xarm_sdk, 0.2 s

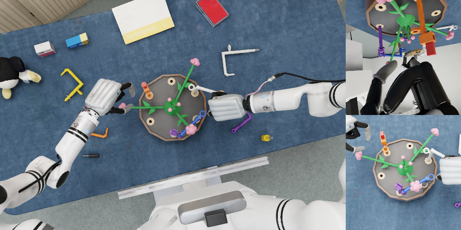R 311 -155 138, 12 -20 -97, -13 97 -21, 39, tips -23 97 121, -38 131 140, -30 83 79, -44 83 63, -60 81 54. L 379 136 206, -31 -79 -54, 90 -42 10, 23, tips 17 98 120, 42 120 139, 32 81 77, 43 81 61, 56 86 48. Camera 225 42 1008, 10 -2 -99, -24 -97 0
right.set_servo_cartesian([310.6, -154.8, 137.8, -167.7, 5.3, -170.9])
right.set_gripper_position(330)
right.move_thumb(-22.7, 97.1, 121.2)
right.move_index(-37.6, 130.5, 139.6)
right.move_middle(-30.5, 82.7, 79.1)
right.move_ring(-44.2, 83.4, 63.2)
right.move_little(-60.2, 81.0, 54.0)
left.set_servo_cartesian([378.7, 136.0, 206.2, 169.7, 57.0, 56.5])
left.set_gripper_position(201)
left.move_thumb(16.8, 98.1, 119.5)
left.move_index(41.7, 120.0, 139.3)
left.move_middle(31.6, 80.5, 76.7)
left.move_ring(42.8, 80.7, 61.3)
left.move_little(56.0, 86.0, 48.3)

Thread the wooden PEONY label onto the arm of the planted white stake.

right.set_servo_cartesian([311.2, -156.8, 143.1, -166.0, 4.5, -171.3])
right.set_gripper_position(0)
right.move_thumb(-22.7, 97.0, 121.3)
right.move_index(-37.6, 130.2, 139.5)
left.set_servo_cartesian([378.7, 136.2, 206.0, 169.7, 57.0, 56.5])
left.set_gripper_position(245)
left.move_thumb(16.8, 98.2, 119.4)
left.move_index(41.7, 119.5, 139.2)
